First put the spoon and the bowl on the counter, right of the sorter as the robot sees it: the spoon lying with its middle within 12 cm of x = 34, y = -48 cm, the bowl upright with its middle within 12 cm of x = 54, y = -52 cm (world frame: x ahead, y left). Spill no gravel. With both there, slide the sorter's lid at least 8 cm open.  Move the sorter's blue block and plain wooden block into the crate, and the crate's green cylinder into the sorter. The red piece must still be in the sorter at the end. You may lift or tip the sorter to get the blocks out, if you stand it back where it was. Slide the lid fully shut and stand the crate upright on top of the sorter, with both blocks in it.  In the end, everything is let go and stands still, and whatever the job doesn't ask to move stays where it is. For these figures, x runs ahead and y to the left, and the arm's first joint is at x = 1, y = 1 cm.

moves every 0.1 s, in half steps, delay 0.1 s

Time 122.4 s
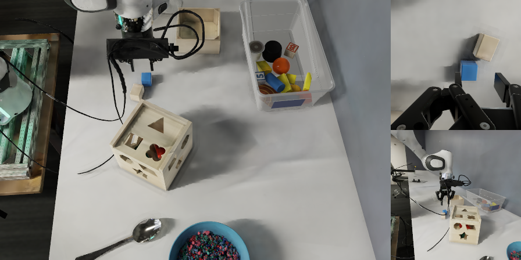C562 R460699402497600499400497493047e359573403

R505518522501502493500
R503516518501502493500
R503512514501502493500
R502508510
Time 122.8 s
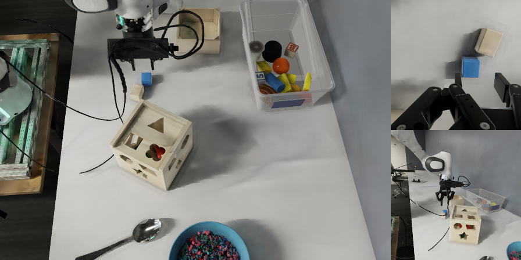C562 R460701404498600500400498494047e360573404

R503506507
R503504507
R503504507
R500504506
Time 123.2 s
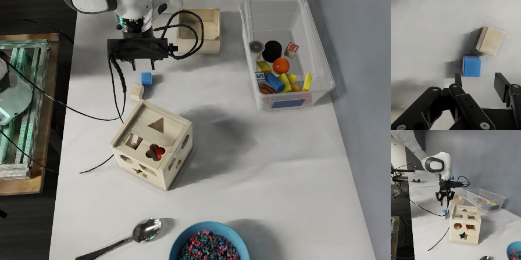C562 R461702405499600500400499494047e360573404

R499502503
hold
hold
R500496496
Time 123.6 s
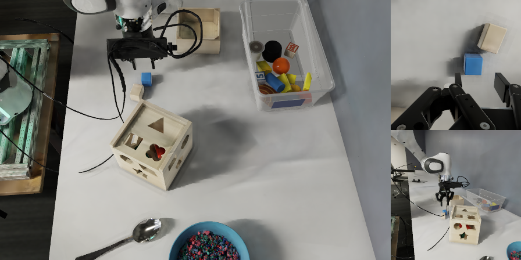C562 R461702406500600500400500494047e360573403

R499496498
hold
hold
hold
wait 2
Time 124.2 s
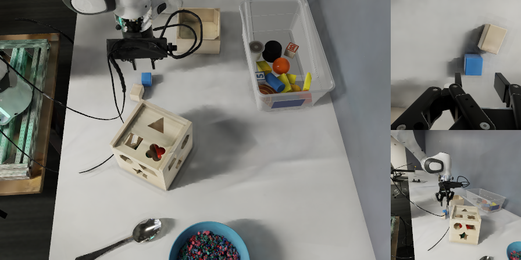C562 R461702406500600500400501494047e360573403

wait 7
R500522496
R500542496
R502542495
R507552495
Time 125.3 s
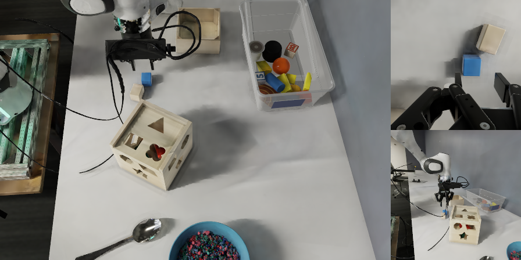C562 R460704406500600500400500495047e360573403

R511554495
R513554495
R513552495500500500500
R514540497
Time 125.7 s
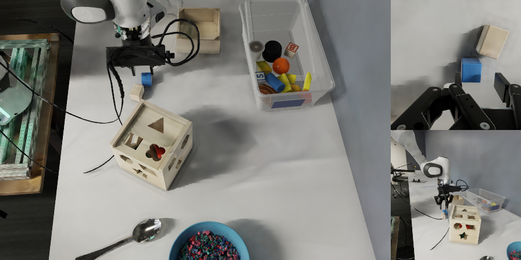C562 R459709405500600500400500495047e363574403

R514534497
R514530497
R512530497
R512532497
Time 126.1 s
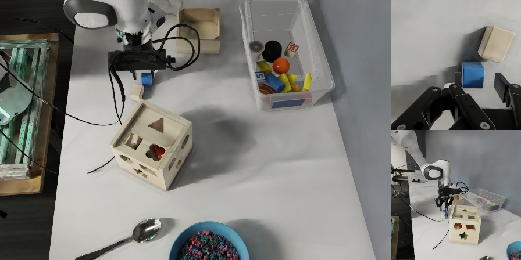C562 R460713405500600500400500495047e367574403

R512534497
R512530497
R512524497
R510520498
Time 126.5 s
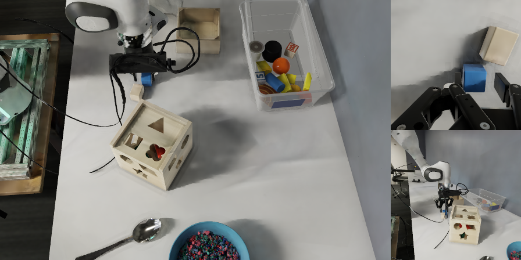C562 R460715405500600500400500495047e369575403

R510516498
R512514497
R510512498
R508510499
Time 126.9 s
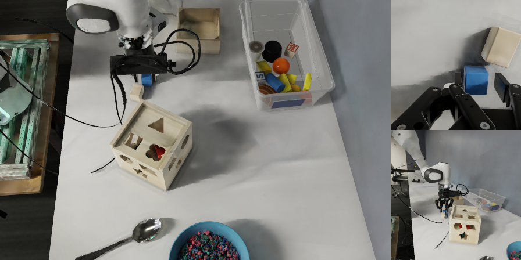C562 R460717405500600500400500495047e370575403

R506504500
R506500500
R506498500
R504496498
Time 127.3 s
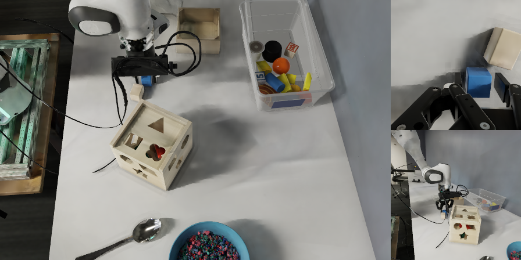C562 R461718405500600500400500495047e372575403

hold
hold
hold
hold
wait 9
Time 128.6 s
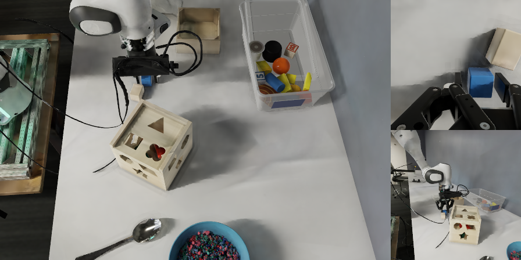C562 R461718405500600500400500495047e372575403

hold
hold
R500498500500500500460
R500498500500500500460
R500498500500500500460
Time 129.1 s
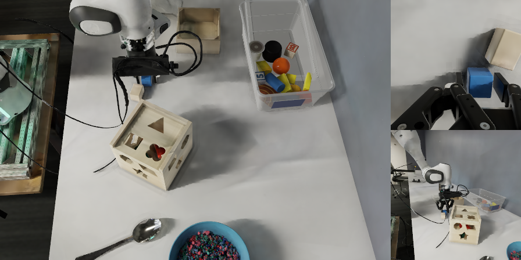C562 R461718405500600500400500495035e372575403

R500498500500500500465
R500498500500500500472
R500498500500500500472
R500498500500500500472
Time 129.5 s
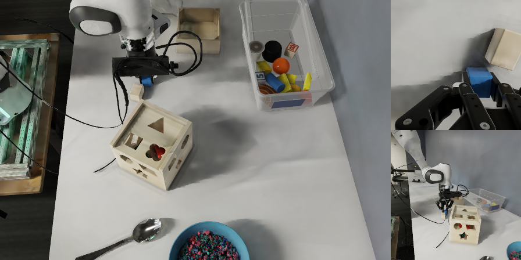C562 R461718405500600500400500495028e372575403

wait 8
R503470503
R507440508
R526428526
R544428545
R556440562
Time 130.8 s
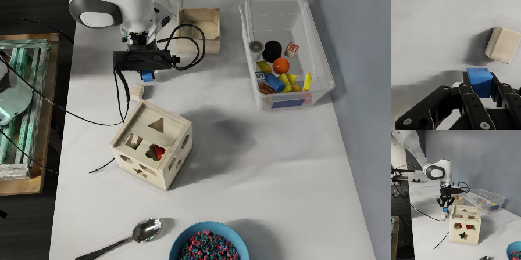C562 R463710406500600500400500494028e368575403

R544466553
R548480560
R556488562499506503490
R568490571499506503490
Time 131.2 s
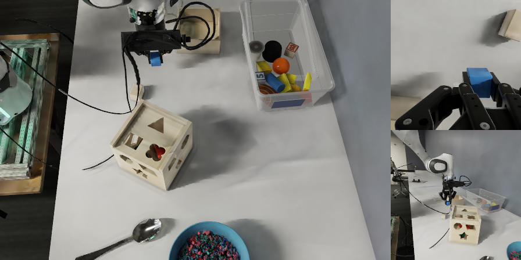C562 R469702412501600500400501493028e367574404

R560500562499506503490
R565502564
R570504564
R577502572
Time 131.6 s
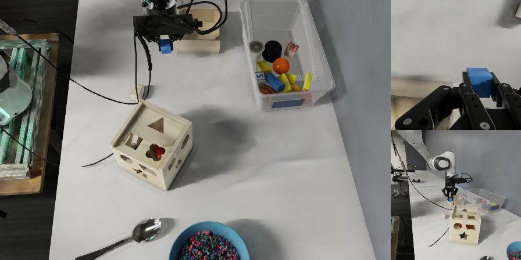C562 R477698420501600500400501493028e372575406

R564506562
R568510565
R571514568
R579514578
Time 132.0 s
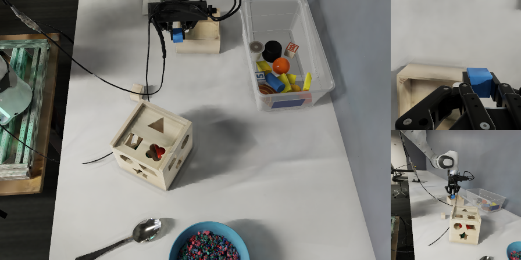C562 R485695428501600500400501493028e378577408

R566518566
R563544563
R558568556
R555582555
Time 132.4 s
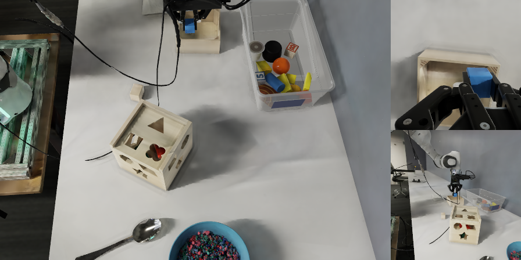C562 R493695435501600500400501493028e386580410

R542590545
R534586536
R526578526
R522566521
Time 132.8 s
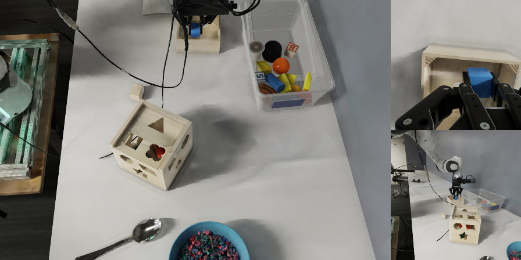C562 R497705439499600499400498493028e394585411

R519552520
R517544521
R517542519503504497490
R515542520
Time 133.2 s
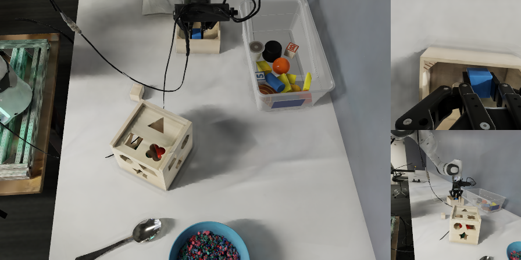C562 R497709439498600499400498493028e397587412

R515544520
R514546518
R514546518
R514540518
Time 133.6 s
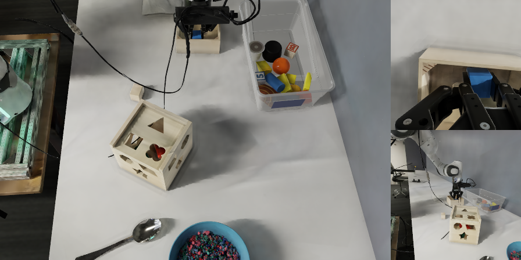C562 R497712439498600499400498493028e398587412

R513534516
R513528516502504495490
R513526516502504495490
R513526516
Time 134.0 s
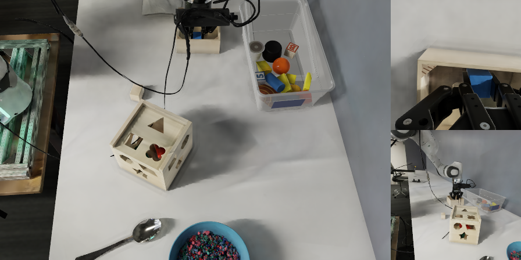C562 R498713440498600499400498493028e399588412

R511526515
R508524514
R503518512
R501508508500502500514
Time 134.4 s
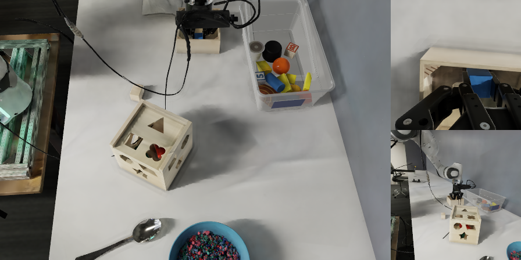C562 R499716441500600500400500495028e400589413

R500500506500500500511
R501500502500500500511
R501500502500500500505
hold
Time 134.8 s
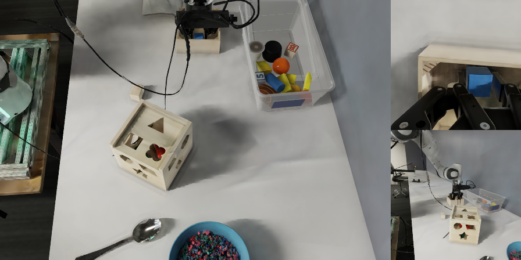C562 R499717442500600500400500495039e401589413

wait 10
R499468498
R499436498
R493392494499504503508
R485356491499508503508
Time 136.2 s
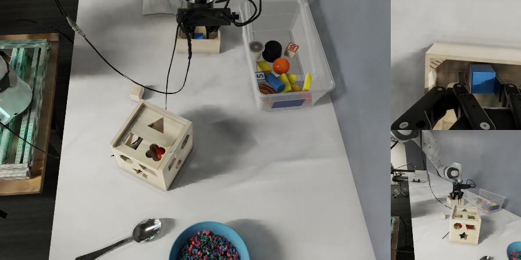C562 R500714442501600500400501495040e400589413

R462378470501510502507
R439414452501512502500
R419456434503512503500
R424486442504510505500
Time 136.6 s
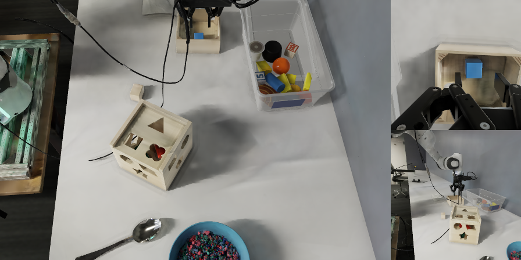C562 R498696437502600498400502500047e391583411

R419496440504510505500
R419496440505510502500
R415496435504510500500
R429492447506508498500
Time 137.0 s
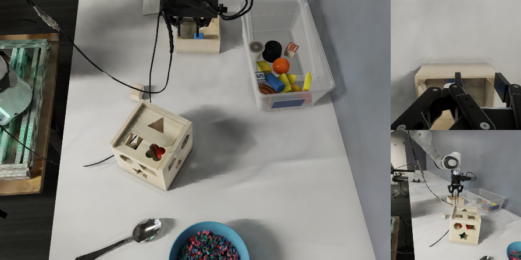C562 R490697429499600497400499505047e385580408

R426492446507508495500
R425494444507508495500
R418496437507508497500
R431496448507506497500
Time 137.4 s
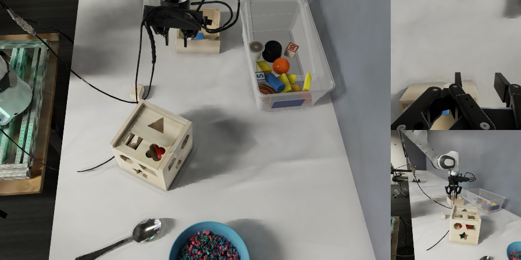C562 R482697420498600497401499510047e377577406

R430498446507506495500
R428502445507506495500
R423506439507508495500
R434504449507506495500
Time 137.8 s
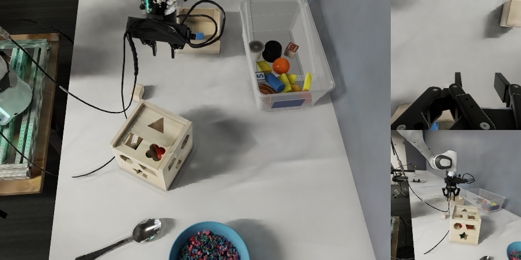C562 R474698411498600497401498515047e370575405

R434504449507506495500
R435506453507504495500
R437508452507504495500
R443508456506504493500
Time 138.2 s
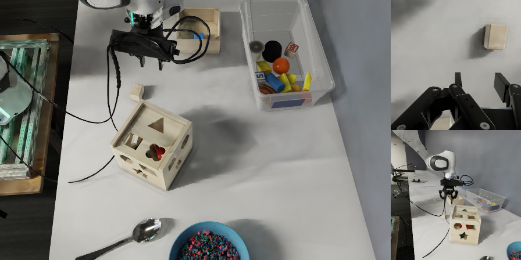C562 R465700402497600498402498520047e363574403

R453504465504502494500
R459502474504502494500
R466502480504500494500
R470502480504500494500
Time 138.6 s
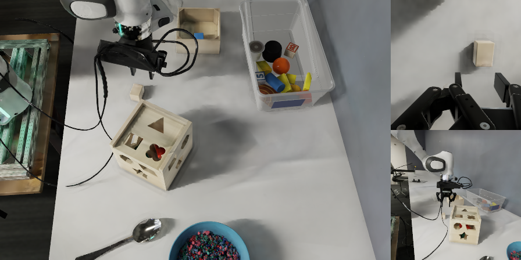C562 R460701398498600499403498523047e360573402

R473502481504498494500
R475500480502498495500
R475500482
R475500482502498495500
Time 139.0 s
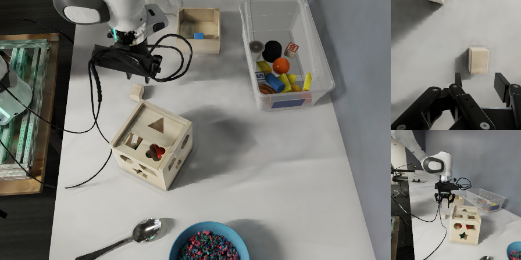C562 R457702396498600499403498524047e358573402

R479498485
R484496487502498495500
R487496490502498495500
R490496491502496495500
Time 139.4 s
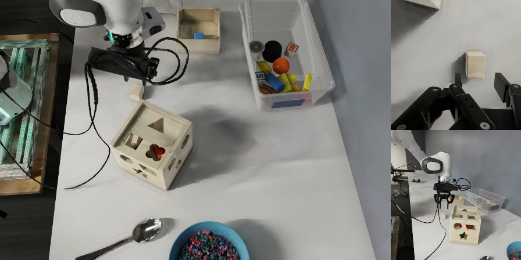C562 R456702394498600499403498525047e357573402

R491496493502496495500
R489496494502496495500
R490496496
R493496499
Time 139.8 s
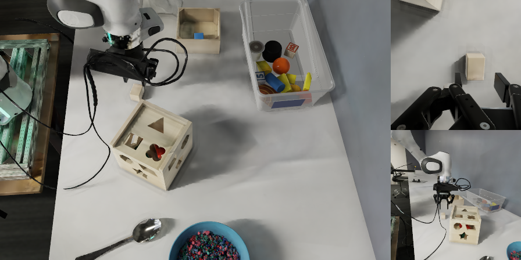C562 R455702393499600499403499524047e356573402

R496496502
hold
hold
R503502503
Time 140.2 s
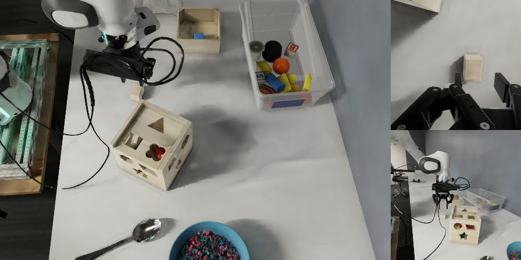C562 R454702393500600500403500523047e353573402

R503502503
R503502501
hold
hold
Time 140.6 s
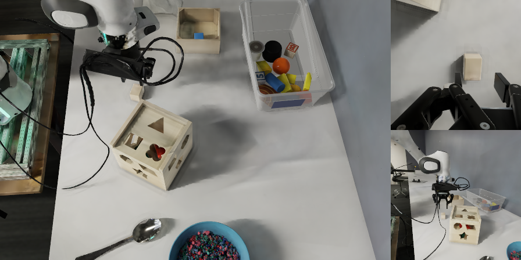C562 R454702393500600500403500524047e353573402

hold
hold
hold
hold
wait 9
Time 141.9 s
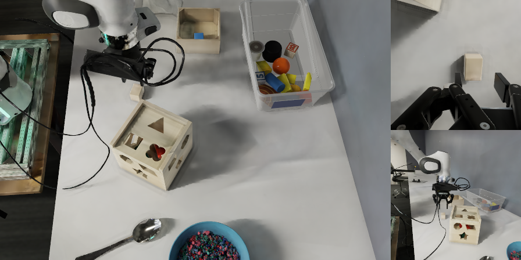C562 R455702393500600500403500524047e354573402

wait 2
R499522503
R499542503
R499544503
R497550503
R497548503500498500500
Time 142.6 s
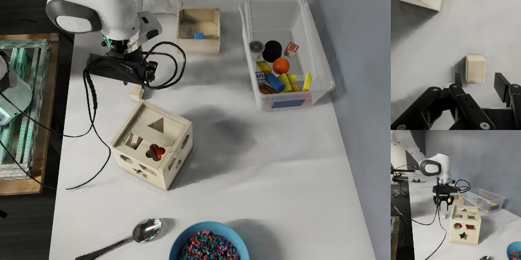C562 R455707393500600500403500524047e358573402

R497546503
R495540504
R493528505
R493522505
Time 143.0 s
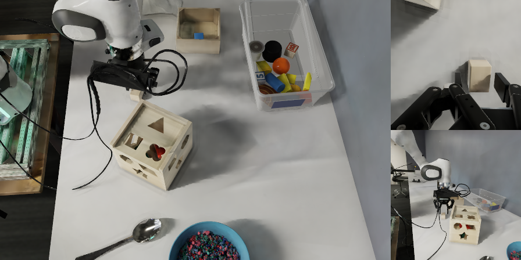C562 R456712393499600500403500523047e363574401

R493520505
R493520505
R493522505
R493524505
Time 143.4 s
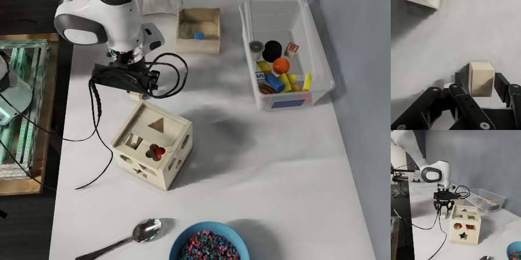C562 R456715393499600500403500523047e366574401

R493520505
R493514505
R493508505
R493502505
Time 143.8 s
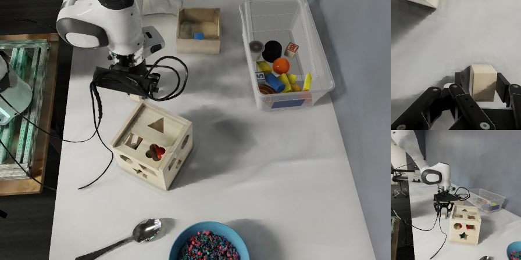C562 R456717393499600500403499523047e368574401

R493500505
R493500505
R493500505
R495498504
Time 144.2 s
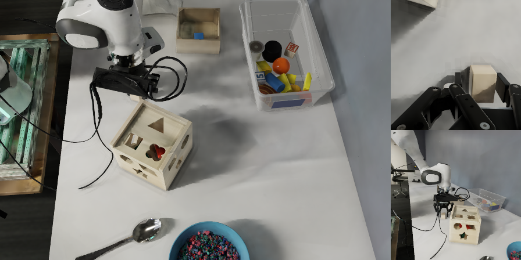C562 R455718393500600500403500523047e368575401

R497496503
R498494501
R498494501
R498494501
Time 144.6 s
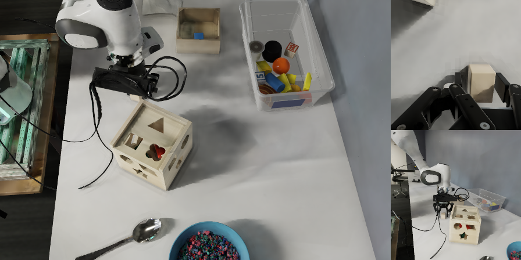C562 R455718393500600500403500523047e368574401

R498496501
hold
hold
hold
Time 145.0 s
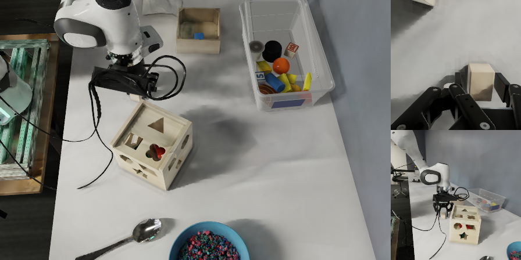C562 R455717394500600500403500523047e367574401

hold
hold
R500500500500500500460
R500500500500500500460
R500500500500500500460
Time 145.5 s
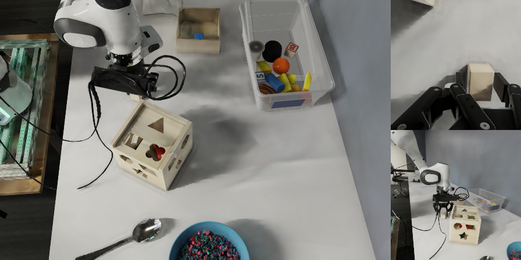C562 R455717394500600500403500523040e367574401

R500500500500500500464
R500502500501500502472
R500502500501500502472
R500502500501500502472
